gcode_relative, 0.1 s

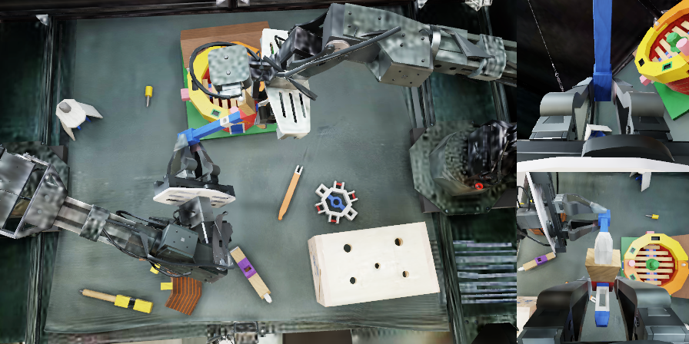R 44 -40 294, -6 43 -90, 100 10 -2, 22. L 28 81 213, 96 23 -16, 2 -62 -79, 17. Camera -191 -26 901, 23 -2 -97, -5 -100 0

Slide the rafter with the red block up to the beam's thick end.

T1 G91 G1 X0.1 Y-0.2 Z0.3 A0.0 B0.0 C0.0 S0.0
T2 G91 G1 X0.7 Y0.8 Z0.1 A0.0 B0.0 C0.0 S0.0
